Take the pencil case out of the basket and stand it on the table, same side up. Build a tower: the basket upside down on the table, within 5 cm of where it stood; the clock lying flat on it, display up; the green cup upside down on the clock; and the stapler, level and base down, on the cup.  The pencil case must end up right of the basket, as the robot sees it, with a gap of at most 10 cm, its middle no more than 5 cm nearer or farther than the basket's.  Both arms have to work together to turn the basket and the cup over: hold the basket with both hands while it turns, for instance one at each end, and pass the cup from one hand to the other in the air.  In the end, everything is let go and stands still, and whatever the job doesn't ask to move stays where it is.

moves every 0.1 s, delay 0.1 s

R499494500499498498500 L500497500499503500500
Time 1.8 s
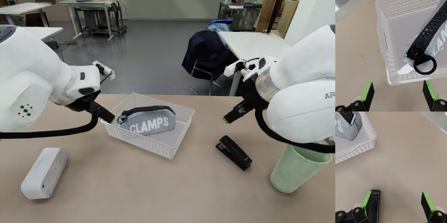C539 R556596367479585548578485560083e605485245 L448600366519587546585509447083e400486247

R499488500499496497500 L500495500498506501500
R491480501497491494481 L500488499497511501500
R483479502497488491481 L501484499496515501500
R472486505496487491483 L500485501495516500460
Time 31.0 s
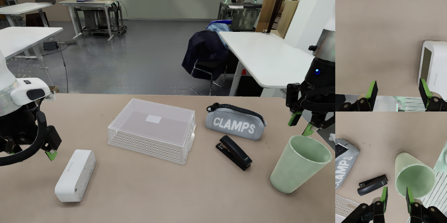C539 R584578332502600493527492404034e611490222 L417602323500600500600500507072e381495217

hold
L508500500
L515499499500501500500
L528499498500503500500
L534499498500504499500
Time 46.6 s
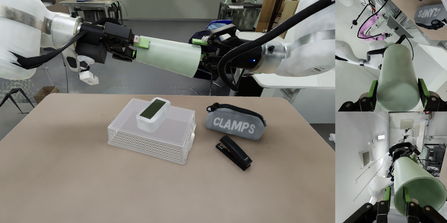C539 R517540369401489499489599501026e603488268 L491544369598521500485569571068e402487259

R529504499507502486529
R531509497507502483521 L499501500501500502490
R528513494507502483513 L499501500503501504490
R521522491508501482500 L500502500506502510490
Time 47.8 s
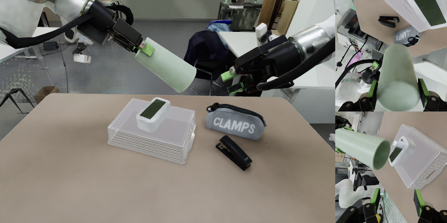C539 R541565359418557508556576533060e621487245 L491547369579561500469540586068e403487256

R516529486506497482500 L501505502507506517490
R517529485506497481500 L501504503506506517490
R516528485505497481500 L500505502506506516490
R516528485504497481500 L499505502505507516490
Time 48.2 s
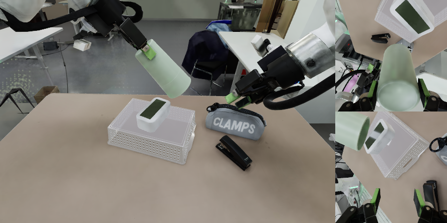C539 R547577353435575511572556542060e620487240 L491549369563578500470524592068e405487258

R517529486504496481500 L500504502505508517490
R516528487504496482500 L500503502504508517490
R516527487504496482500 L500504502504508517490
R515526488503496483500 L500504502503508517490
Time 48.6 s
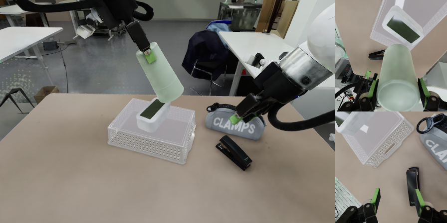C539 R553589347456589512580533550060e618487236 L490551369543590500477511597068e408488261

R513523490502496484500 L500504503503508516490
R508514495501498491500 L500501503501505510490
R506513499501499492500 L499502502501505510490
R504514500501498491500 L498502502502506511490
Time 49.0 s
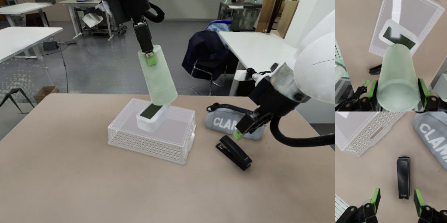C539 R557597344472595513582517554060e614487235 L490552370525597500485504599068e412489267

R504514499501498491500 L502502502502505510490
R502511501501498494500 L501502502501504509490
R504508501501499495500 L498502502500505509490
R502509500500499495500 L501500501500505508490
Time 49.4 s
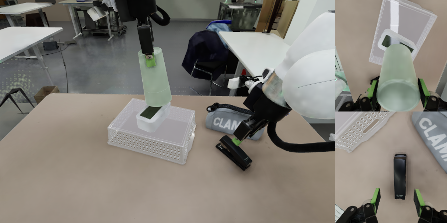C539 R558601343481597514582508557060e611486237 L490553370511599500492501600068e414491270

R501508501500499495500 L501501502500504506490
R502507502500499496500 L499501502501502505490
R502507503501499496500 L500501501501502505490
R500508502500499496500 L500500500500502505490
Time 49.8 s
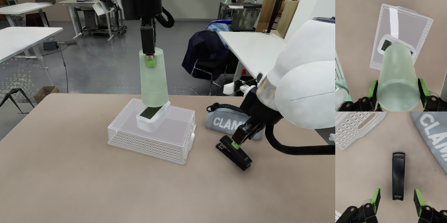C539 R558604343487598514581503559060e609486239 L490553370503600500497500600068e417492273

R501505502500500497500 L500501501500502503490
R501502502 L500500502
R502500501
hold
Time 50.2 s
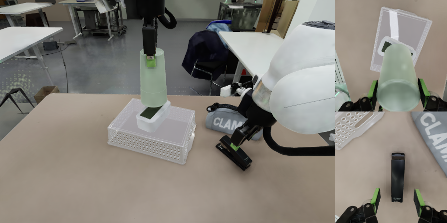C539 R558606343489598514581500559060e607486240 L490553370500600500498500600068e418493274

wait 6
R499506501 L500503500
R499511502 L500506500
R497524504 L500511501
R497532506 L500514501
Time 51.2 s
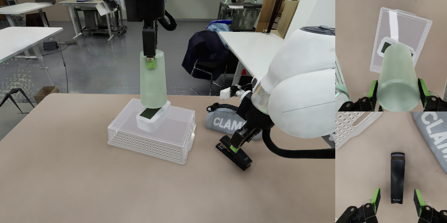C539 R558609344490598514581500559060e606486243 L490555371500600500499500600068e418493274

R496532506 L500513500499500500490
R496526505 L500509500
R497515503 L500506500
R498509502 L501508501
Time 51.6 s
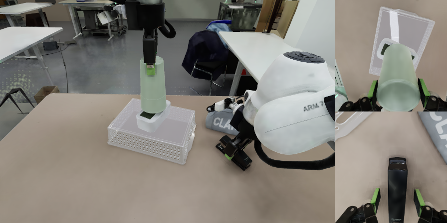C539 R557620345490598514581500559060e602486253 L490559370499600500499500600068e418493274

R499505501500500500460 L501509500
R499503501500500500460 L501507500
R499503501500500500460 L501504500
R499502501500500500460 L501503500
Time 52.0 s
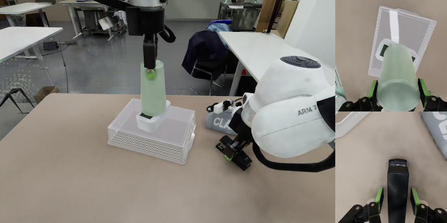C539 R557622346490598514581500559044e601486255 L490562371499600500499500600068e418493274

R499501500500500500460 L501503500500499499516
R499501500500500500468 L501504500500499499516
R499493500500500500468 L501504500500500499516
R500485501500500500468 L500502500499500500509
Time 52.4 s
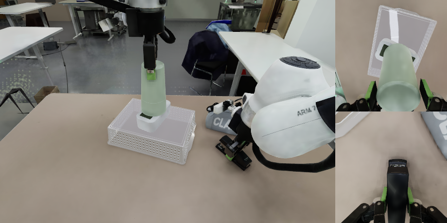C539 R557622346490598514581500559032e601486254 L490563371500600500498500600078e417492274

R500471500 L500495500
R500463499 L500490500
R500466499 L501490501
R500461500 L500481499
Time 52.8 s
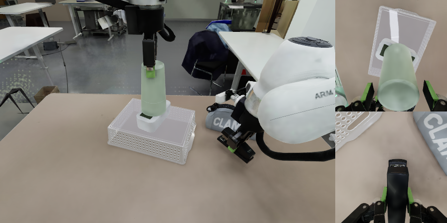C539 R556611346490598515581499559032e605485246 L490561371500600500498500600083e417492274

R499453501 L500471498
R499442500 L497463494
R499443498 L494465490
R500459499 L495480492
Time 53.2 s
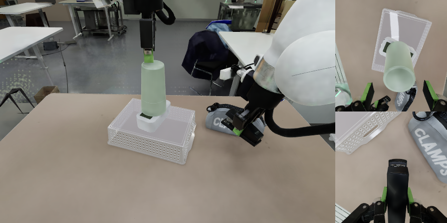C539 R556591346490598515581499559032e609486236 L489549369500600500498500600083e417492274

R500472501 L497490495
R500481500 L499498498
R500483500 L499497498
R500485499 L499496497
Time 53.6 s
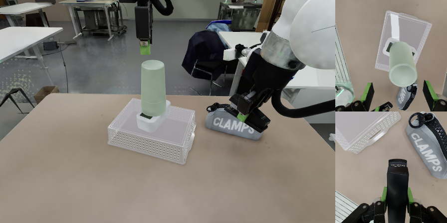C539 R555580346490598515581499559032e611487232 L487545367500600500498500600083e416492272

R500490499 L499497498
R500492500
R500491500
R501490499
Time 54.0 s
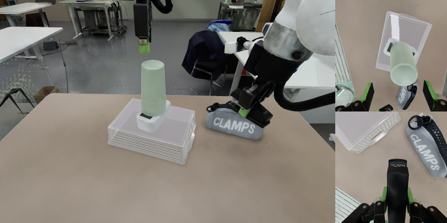C539 R555576346490598515581499559032e611487231 L487544367500600500498500600083e416491271

R501491499
R501492499
R500494500
R500496500
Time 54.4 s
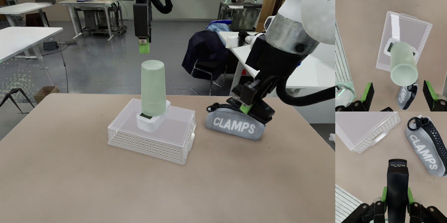C539 R555573346490598515581499559032e611488230 L487544367500600499498501600083e416491272

R500498499
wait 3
R498496507 L492500499
R495494515 L483500497
R490492526 L470500495
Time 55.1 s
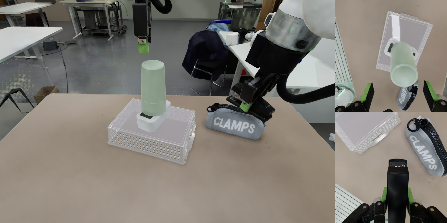C539 R555572348490598515581499559032e611487231 L485544367500600499498501600083e415491271

R487491531 L465500493
R487490530 L467501494
R485489526 L468502494
R481487524 L467501494
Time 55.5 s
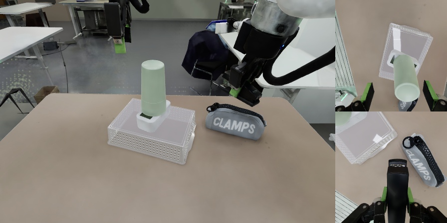C539 R550568359490598515581500559032e606486242 L472543365500600499498501600083e410488263

R478487524 L466501494
R474486520 L470500495
R472486516 L474502496
R469484513 L475502496
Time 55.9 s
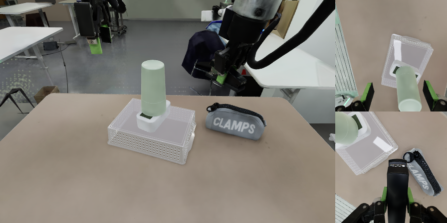C539 R540562368490598515581500559032e602486252 L459543363500600499498501600083e406487257

R482491508 L485501497
R482492509 L488500497
R476489510 L487501497
R466483513 L480502497
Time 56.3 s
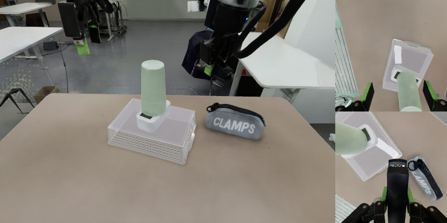C539 R531558371490598515581500559032e598486258 L453543362500600499498501600083e404487253

R479491508 L486500497
R482491509 L491501498
R477488509 L490501498
R466484512 L484501498
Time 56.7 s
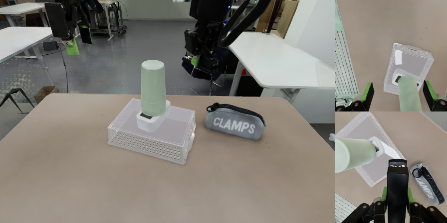C539 R522553375490598515581500559032e594488265 L447544361500600499498501600083e402486251

R479492509 L489500498
R481491504 L492501498
R475488500 L492502498
R466485499 L488501498
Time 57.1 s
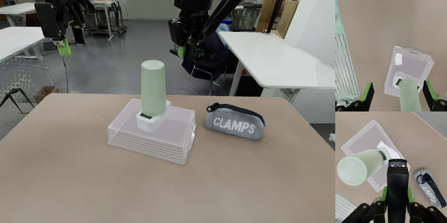C539 R512548377490598515581500559032e589491272 L443544360500600498498502600083e401486249

R467490496 L489500498
R470491492 L491500498
R469490487 L492501499
R473500488 L491501498
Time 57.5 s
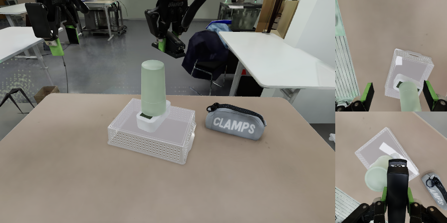C539 R498543374490598514581500559032e584493276 L440543359500600499498501600083e400486247

R476511491 L491501498
R486518495 L491501498
R493518498 L491501498
R500514501 L491501498
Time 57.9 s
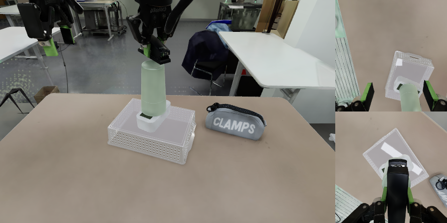C539 R490547371490599514581499559032e581495278 L436543359500600499498501600083e400486246

R500511500 L491501498
R499507499 L491500499
R500506499 L491501499
R500505500 L494501498
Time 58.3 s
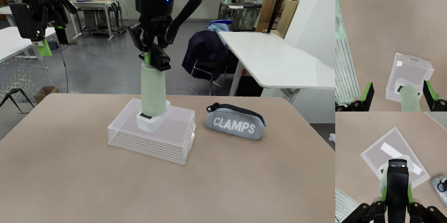C539 R491551371490599514581499559032e581495277 L433543359500600499498501600083e399486245

R500504500 L497501498
R500504500499500501530
R500504500499500501530
R500504500499500500530
